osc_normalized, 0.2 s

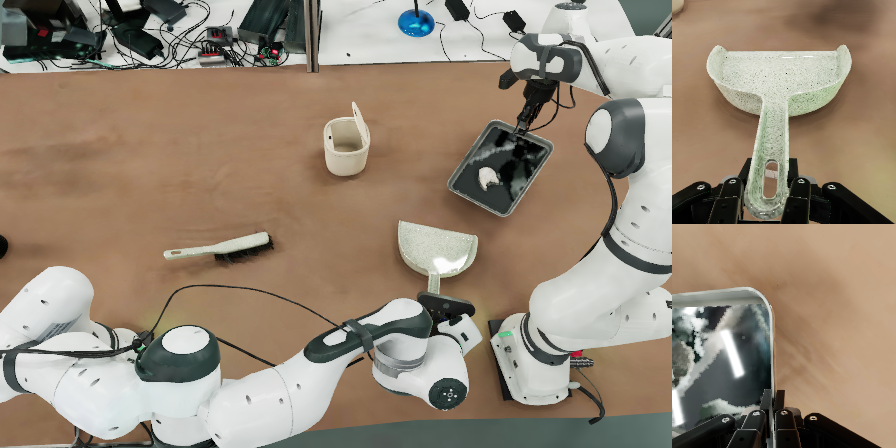R 576 -601 150, -25 -2 -97, 70 -69 -16, 6. L 95 -280 73, 67 -18 -72, -25 -97 1, 28. Camera -173 -12 1133, 43 -3 -90, -4 -100 1

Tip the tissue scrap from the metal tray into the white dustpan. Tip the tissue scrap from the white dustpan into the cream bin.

[-0.101, 0.151, 0.029, -0.051, 0.008, 0.136, 1.00, 0.000, 0.000, 0.000, 0.000, 0.000, 0.000, 0.99]
